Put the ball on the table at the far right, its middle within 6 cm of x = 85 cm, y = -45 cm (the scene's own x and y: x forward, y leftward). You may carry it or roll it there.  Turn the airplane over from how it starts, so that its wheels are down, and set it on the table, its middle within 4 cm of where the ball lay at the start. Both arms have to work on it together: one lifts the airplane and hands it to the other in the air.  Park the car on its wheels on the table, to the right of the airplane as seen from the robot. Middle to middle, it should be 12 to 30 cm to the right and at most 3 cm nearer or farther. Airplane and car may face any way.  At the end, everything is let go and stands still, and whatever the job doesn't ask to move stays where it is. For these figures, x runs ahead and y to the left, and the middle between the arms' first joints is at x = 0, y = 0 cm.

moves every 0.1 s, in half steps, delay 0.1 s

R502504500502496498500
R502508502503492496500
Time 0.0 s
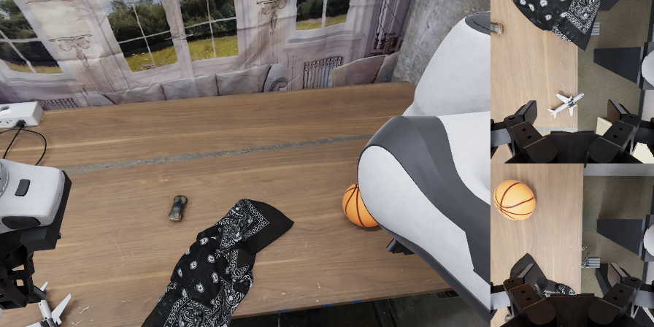C552 R556620314501600500513500401085e569538195 L429622296499600498512498401085e445537180

R505520505509482491500
R511532508512472488500
R513546506517462482500
R514554504519456481500
R512556502521452479500
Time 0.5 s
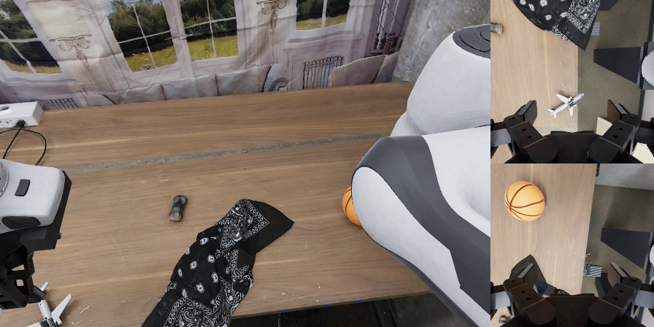C552 R558624317507600507528505404085e569538195 L429622296499600498512498401085e445537180

R512556500521452479500
R512554498523452479500
R512552498523450479500
R512552500523450479500
R512552500523450479500
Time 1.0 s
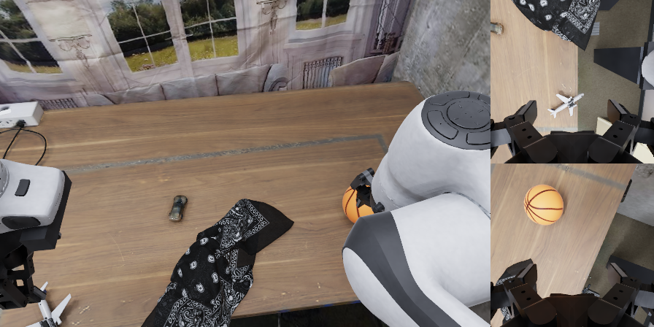C552 R560633319515596524556511418085e571540192 L429622296499600498512498401085e445537180

R514552500521450479500
R516554500521452479500
R520554501521452481500e729554524
R514548500520456485500e808600538
R494540499517464492500e778598536
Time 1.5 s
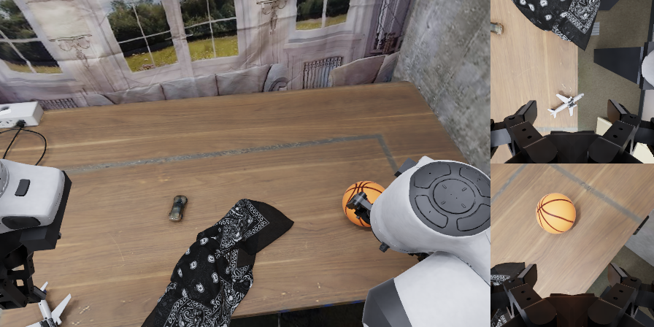C552 R565640321520590538577510437085e581543192 L429622296499600498512498401085e445537180

R486534496513474496500e722590531
R481526495510484501500e655574521
R481514493506492503500e584550509
R489502492e529526494
R499498494
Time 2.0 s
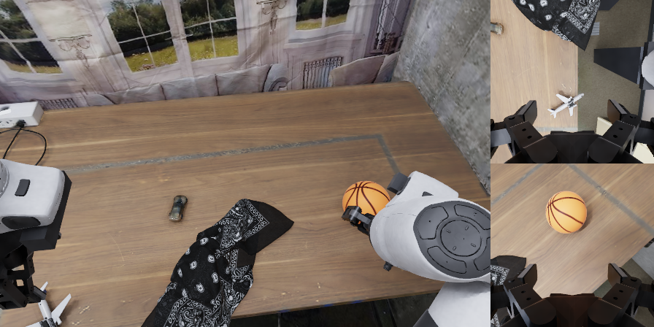C552 R563644321516588544584512446085e608552197 L429622296499600498512498401085e445537180

R503502492
R503502492
R503502492
R501502494
hold
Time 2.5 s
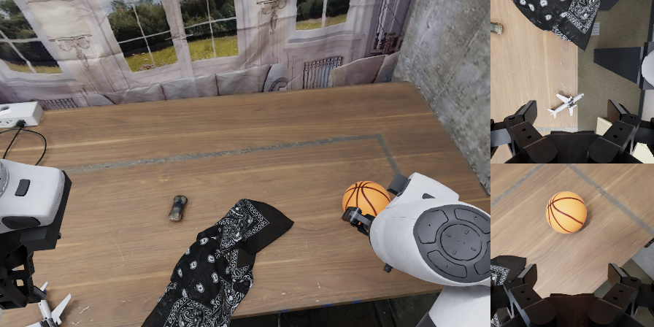C552 R564644321517588545583512446085e609552196 L429622296499600498512498401085e445537180

hold
hold
hold
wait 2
R503512505498496500500 L498504500500496500500
R506518511494490499500 L496506499500494500500
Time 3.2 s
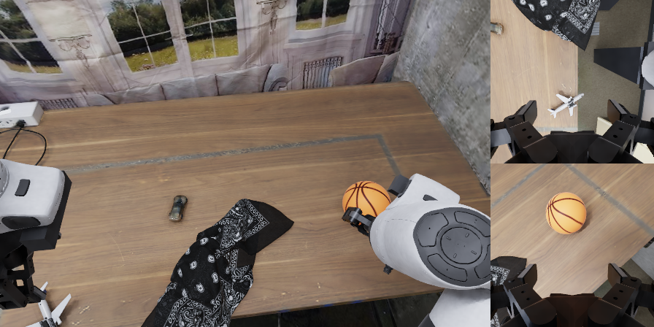C552 R564644321517588545583512446085e609553196 L429622296499600498512498401085e446537180

R518540529488478498500 L490516500500482500500
R525556548484468500500 L484524502500474500500
R523546550486472500500 L486526502500476500500
R529552563484468498500 L484534502500472500500
R532560570482462495500 L482540501500466500500
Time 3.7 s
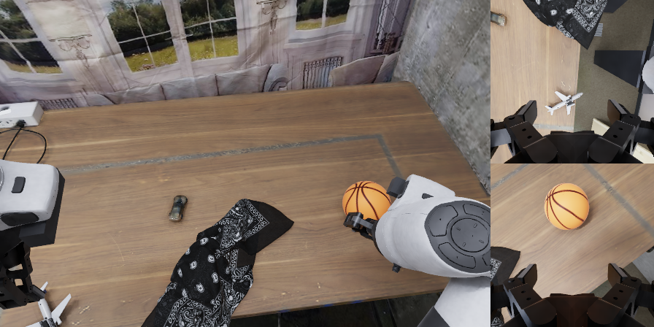C552 R567652323512591540590508456085e609549204 L427623296499600498522498403085e446536181

R530552567484464496500 L486540500500468500500
R537556574485464494500 L484542500500466500493
R540560581487462492500 L484544500500462500493
R538550572489468492500e477466628 L488540500500466500495
R540558573493470491500e463468636 L486542500500464498500
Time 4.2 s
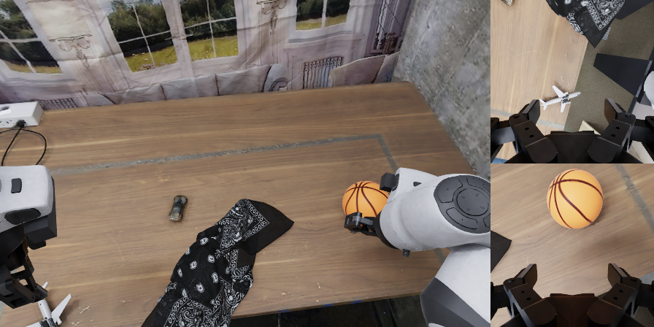C552 R570664330504595532597504476085e609543223 L422629297498600497541498409078e448535184

R537562574500472490500 L486546500502460498500
R533550564503476492500 L490540500502466498500
R535556560512482490500 L488542500500464498500
R534560560520486489500 L486544500500460498500
R529546551520492491500 L490538500500468498500
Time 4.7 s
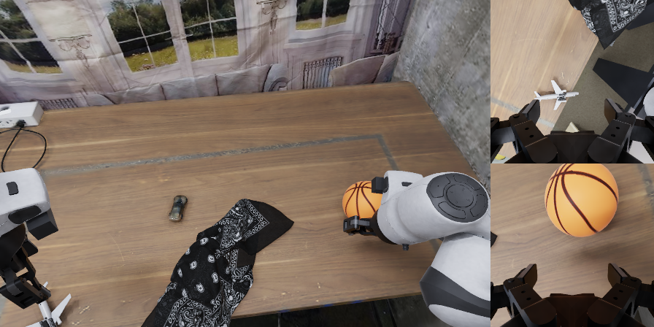C552 R573676336502594533599502489085e608542241 L419634297499600498559499419078e449534188

R523548550523496493500 L488542500500464500494
R515528549521498497500 L494534499500474500494
R513544550528500500500 L490538500500468500495
R512536544522502501500 L496530499500476498500
R512536554522502503500 L490538500502468498500
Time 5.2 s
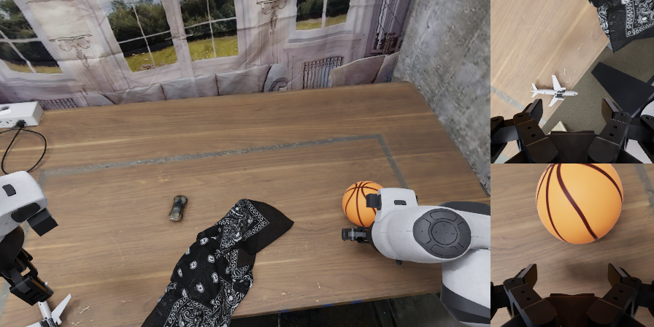C552 R575685339506589545600497492085e614548250 L416639297499600498572499431072e450533192

R510534566519502505500 L486544500502460498500
R514522583520502503500 L482550499502454498500
R514514593518502503500 L478556499500450498500
R515508603516502500500 L478556499500450498494
R518506612514502500500 L478556501500448498494
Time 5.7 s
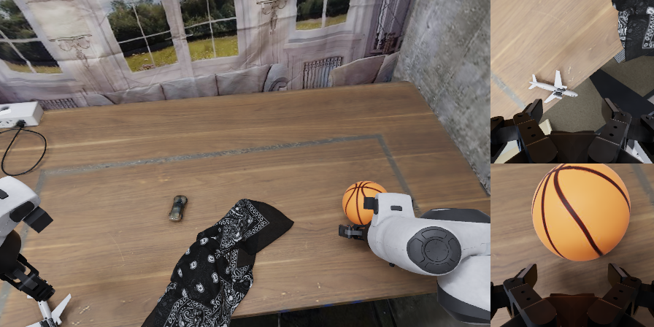C552 R575688349504584554600500492085e625561253 L411646298499600499588500453068e450531198

R520504620514502498500e533568547 L480556501500450498493
R522506625514500498500e531572551 L480554501500450498500
R521506602510500500500 L488544502500462498500
R521510602510498500500 L488542502500462498500
R525512605510498498500 L488542502500462500500
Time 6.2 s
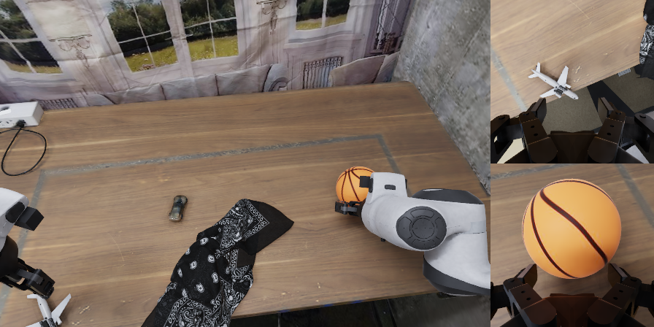C552 R576688364505580560600501490085e629569259 L407652298500600499597500475063e448530205

R524512593509498495500 L490536500500466500500
R523512601509498495500 L488540500500464500500
R524510609511498496500 L486544500500462498500
R524510597509496495500e512562538 L488538500500466498500
R525510603509496495500e510566542 L486542498500464498493
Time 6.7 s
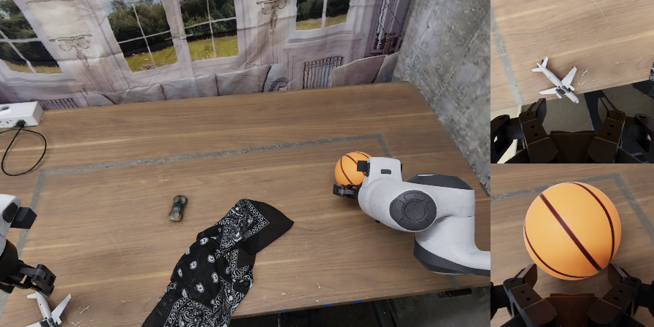C552 R577688378505576565599502490085e630576265 L403657299500600499600500496063e446529211

R524512607509496495500 L486544500502462498493
R524512595507498495500 L490538500502466498495
R525512603505498497500 L488540500500464498500
R524512609 L486542500500462498500
R524510597 L490538500500466498500
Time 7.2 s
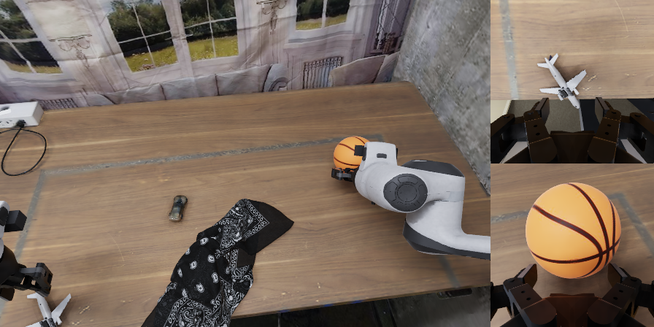C552 R579688392506573568599501490085e630584271 L399663299500600499599500516056e443529216

R523508603 L488540502500464500500
R520508606 L485542504500462500500
R520506594 L487536504500468500500
R521504602e478552549 L483538504500466500494
R522504608e476556551 L481540505500462500494
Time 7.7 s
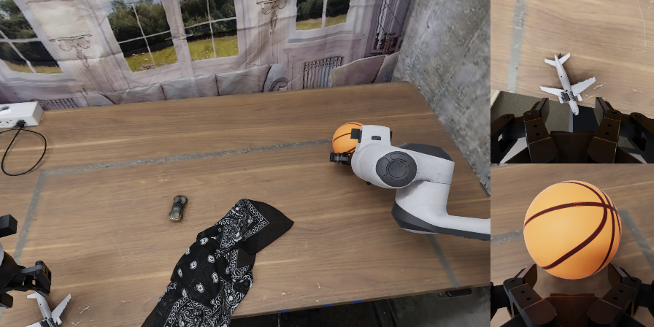C552 R580689407507574567599500489085e627590280 L396669299500600500593500538053e439529222

R520502596 L483536506500468500495
R521502604 L481536505500468500500
R520502608 L481536507498468500500
R518502594 L485530508498476500500
R518500594 L489524506498482500500
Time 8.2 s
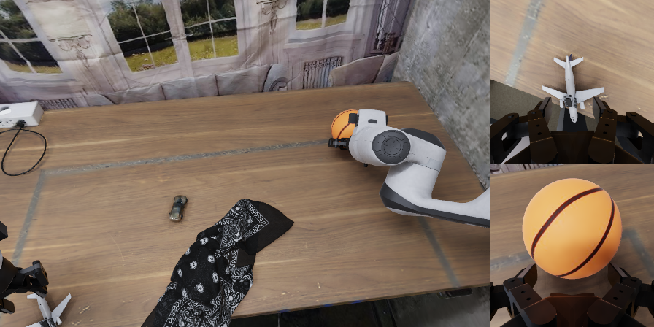C552 R581690419507574567599500489085e624596286 L393673299500600500585500553050e436530226

R519498588 L491520507500486500500
R520496582 L493516505500488500500
R521494578504496499500 L495512505500492502500
R520492572504496499500 L497510504
R519492563504496499500 L497508504
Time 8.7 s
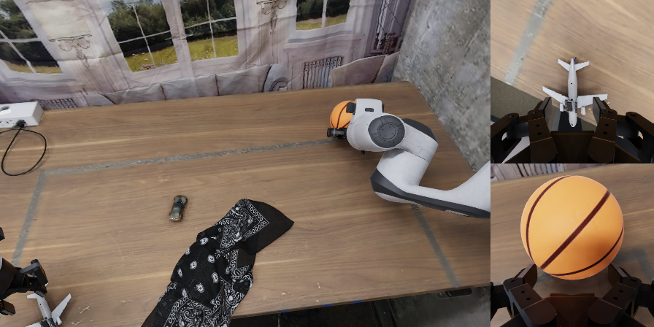C552 R582691429507575566599500489085e620602291 L392675299500600501581499558050e434530229

R518490557504496501500 L497508504
R517490549504494501500 L497508504
R517488547504494501500 L500508502
R517486547504496499500 L500506502
R517486549504496499500
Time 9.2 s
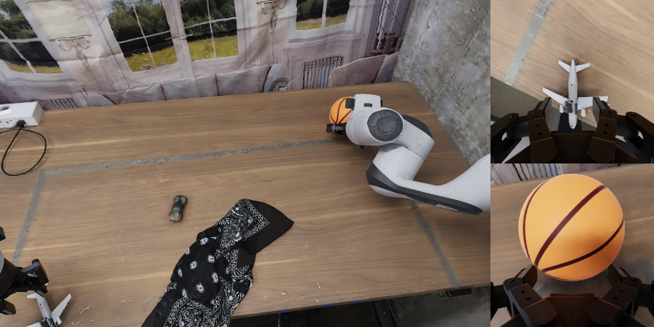C552 R582691433507575566599500490085e617605294 L392676299500600500581500559050e433530230

R515484549504496499500
R514484543504496499500
R513484536504496499500
R513484532504496499500
R514484530
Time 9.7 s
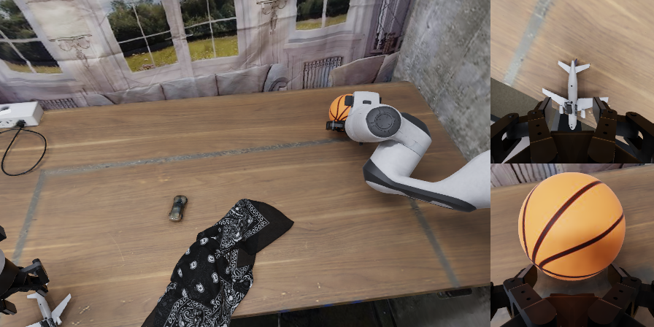C552 R582692435507575566599500490085e616606295 L392676300500600500581500559050e433530230

R516484529
R516482529
R515484524
R511488518
R506496511
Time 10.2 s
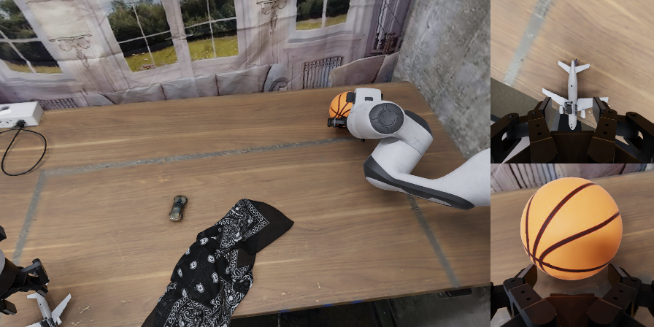C552 R584689438506574567600500491085e615607296 L392676300500600500581500559050e433530230

R501500504
hold
hold
hold
hold
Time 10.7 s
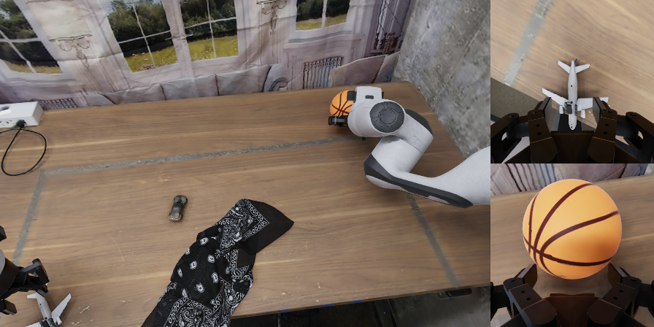C552 R584690439506573568600500491085e615607296 L392676300500600500581500559050e432531231

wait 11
R500498486 L500512500
R500496476 L500524500
R497488455498500502500 L499554504
R497478437496500499500 L497582508
R497456425486500500500 L497592506498498498492
R500440417476500498500 L497594506499496496492
R501426415464500497500 L495580505499496496490
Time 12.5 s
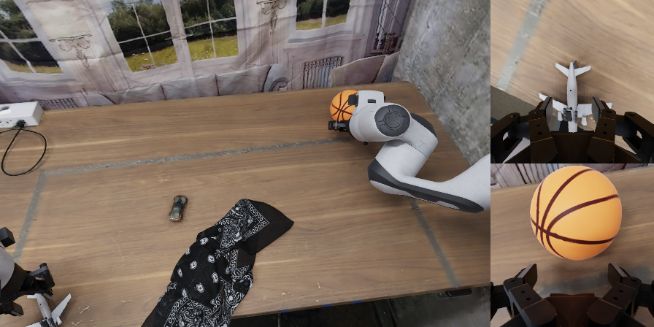C552 R582687431502577564600504493085e618601292 L393684299499600500582501558042e427533236

R501418413456496493500 L491564509
R501438429465496493500 L490544513
R500444431465496491500 L490530515
R502456432467496493500 L492520513
R502460434466496495500 L494516513
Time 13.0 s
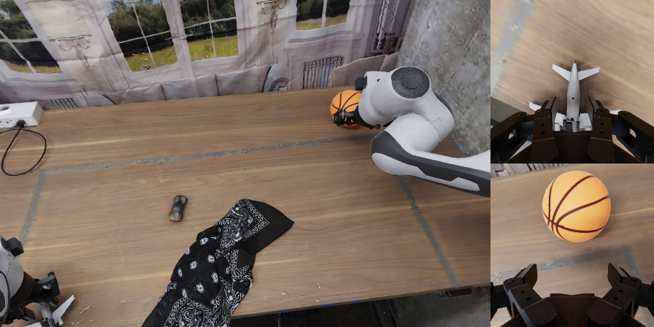C552 R582675421501588547600503494085e621589287 L392691299500600500581500558038e422536242

R505472450475496494500 L494514511
R507474456479496495500 L495514509
R506480460479498495500 L495514509
R504480462481498495500 L497512506
R505480464482498495500 L499508504
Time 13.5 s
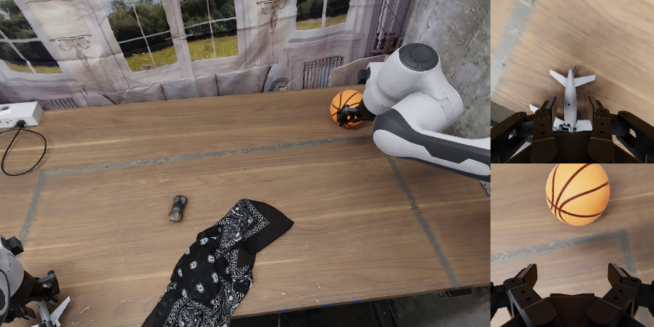C552 R581669415499594535600503495085e621584285 L392692300500600500581500559038e421536244

R505480468485498494500
R506482471485498494500
R506484471485498494500 L500496500
R506484473485498494500 L500496498
R508484475487500494500 L500496498
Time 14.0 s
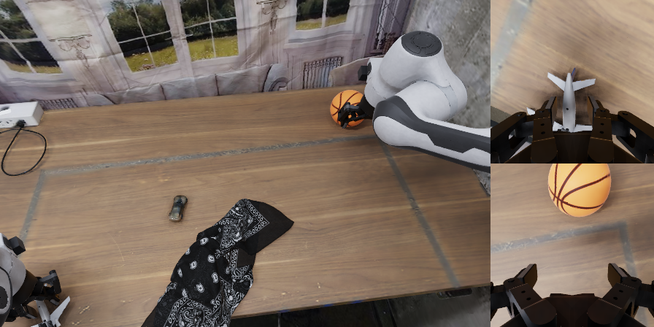C552 R581667412499596529600502497085e620582284 L392693301500600500581500559038e420537245

R509488479491500495500 L500496498500500500462
R510490485493500495500 L500496498500500500462
R510494487495500495500 L500496498500500500464
R508496487495500495500 L500496498500500500474
R508496487495500495500 L500496498500500500484
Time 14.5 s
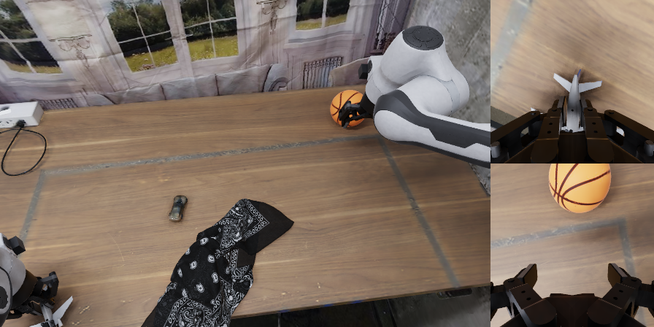C552 R581665411499596527600502497085e620581284 L392693301500600500581500559015e420537245

R508496487495500495500 L500496498500500500484
R506496489495500495500 L500496498500500500485
R505496493 L500496498
R503498496 L500496498
L501496496
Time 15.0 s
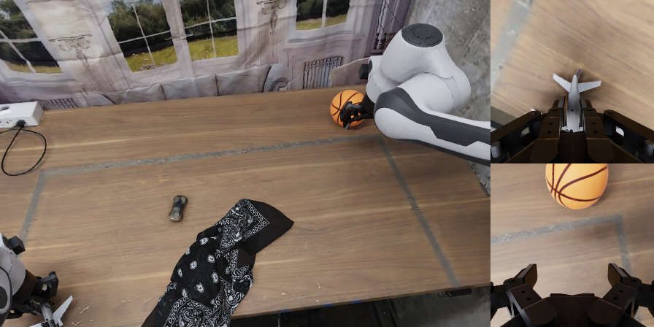C552 R582665409501597524600500497085e620580284 L391693301500600500581500559015e420537245

L503498496
L503500496
L503500494
L503500494
L503500494
hold
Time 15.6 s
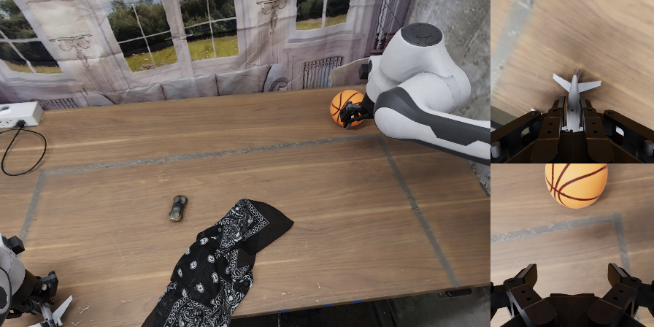C552 R582665409501597524600500497085e620580284 L392693301500600500581500559015e420537245

hold
hold
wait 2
R491498495497502504500 L500488500
R482496487495502507500 L500476500
R460488470486504514500 L503448505
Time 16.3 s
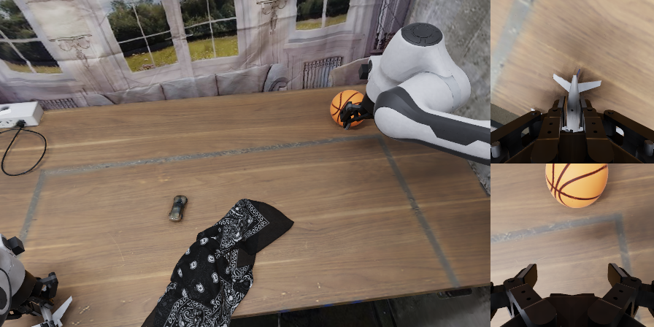C552 R580665408499597522600502496085e620580284 L392691300500600499580500560015e423536242

R440480453479504519500 L509424507503502496490
R444478457481504517500 L509426507
R438474452481504519500 L526432518505506491490
R437476448479506521500 L541444526506508485490
R437476446478508523500 L552456532507508481490
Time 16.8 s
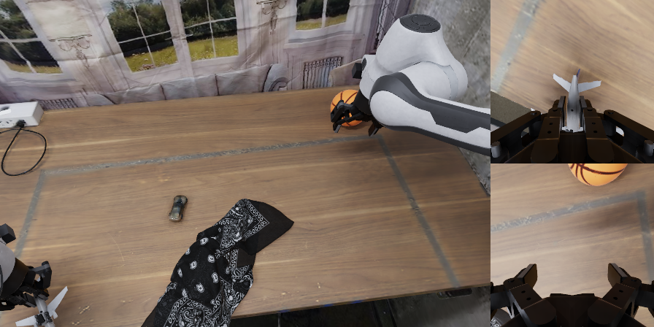C552 R570662401490599510599511494085e619579284 L395680303505600501580496559015e429532236

R437478446480506525500 L562466544510510475490
R439478448484506528500 L571470555510512471490
R439482448484506528500 L575474566513512470490
R441484449487506532500 L578476572513512468490
R441486451489504535500 L578478574513512468490
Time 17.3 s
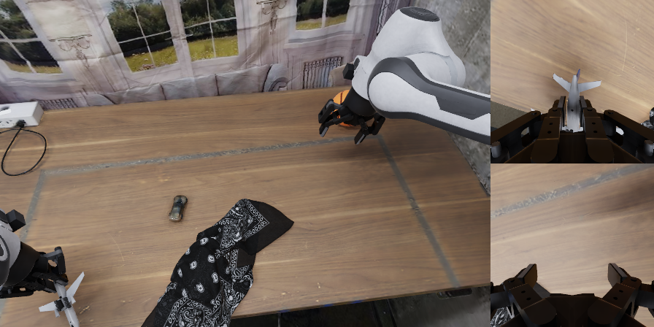C552 R559658391476597499597523491085e621580282 L408674310522597506581478554015e433531233

R442486453491502535500 L578480574513512468490
R444486453492502537493 L576482576513512468490
R444484455494500538493 L578486576513512466490
R444484457496500540500 L575488578511510465490
R443484461498498540500 L575492578511510465490
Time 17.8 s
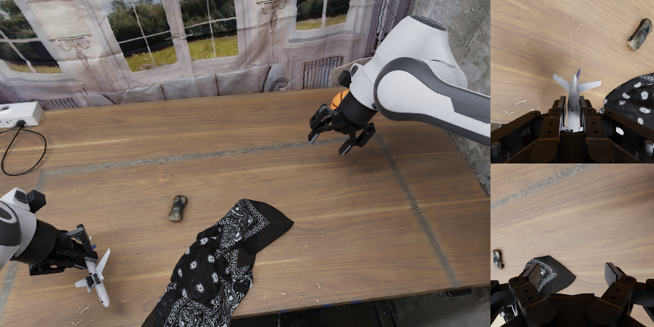C552 R549656383459591492591540489078e625585279 L424668320541590511578458547015e434531235

R443482463502498543500 L575492580511510465490
R442482467504498543500 L575494580511510465490
R444482467506498543492 L575494580513510466490
R444480467505498545492 L575494580513510466490
R444478467505498545495 L575494580511510465490
